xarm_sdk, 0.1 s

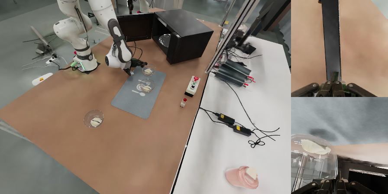R 463 -308 82, 48 78 -39, -88 45 -17, 7. L 112 23 300, 1 0 -100, -72 69 0, 0. Camera 830 -1097 772, -23 55 -80, 88 47 6
right.set_servo_cartesian([462.6, -308.0, 81.6, -156.1, 64.5, -95.2])
right.set_gripper_position(63)
left.set_servo_cartesian([112.3, 22.6, 299.8, -179.8, 0.2, -133.8])
left.set_gripper_position(0)

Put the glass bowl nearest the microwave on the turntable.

right.set_servo_cartesian([461.0, -300.7, 119.0, -156.4, 64.5, -95.2])
right.set_gripper_position(0)
left.set_servo_cartesian([110.9, 25.3, 292.8, -180.4, 0.2, -133.8])
left.set_gripper_position(3)
